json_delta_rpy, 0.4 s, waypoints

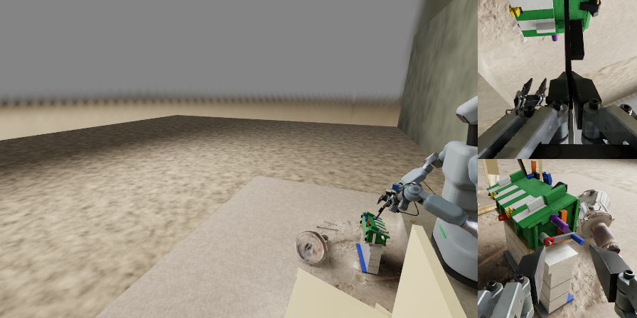R 383 -228 331, 45 86 -23, 89 -43 13, 43. L 383 50 449, 34 -66 -67, 92 10 37, 5. Camera 602 1836 1219, 44 -86 -28, -89 -45 0

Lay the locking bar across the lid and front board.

{"right": {"position": {"x": 0.1, "y": 0.0, "z": 0.1}, "grip": 0.44}, "left": {"position": {"x": 18.7, "y": 0.3, "z": -0.6}, "rotation": {"roll": -0.9, "pitch": 1.6, "yaw": 2.2}, "grip": 0.00}}
